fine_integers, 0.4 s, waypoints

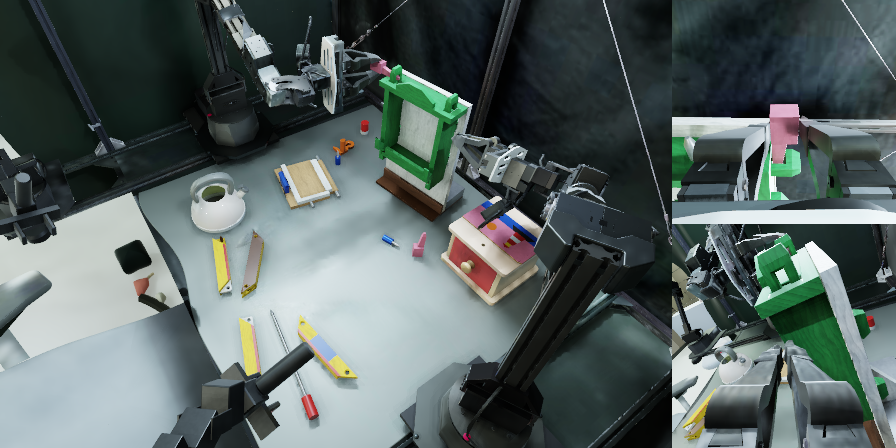R 244 -99 265, -25 96 -8, 87 20 -44, 0. L 215 130 314, 100 -9 0, 0 2 100, 21. Camera -311 -529 794, 35 55 -76, 84 -55 -1
24398,-9919,26465,-13087,-10665,-6448,0,21480,12973,31360,12379,11522,11342,2089

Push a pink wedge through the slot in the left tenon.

25730,-10078,26465,-13131,-9696,-6695,36,21432,13026,31286,12385,11514,11355,0
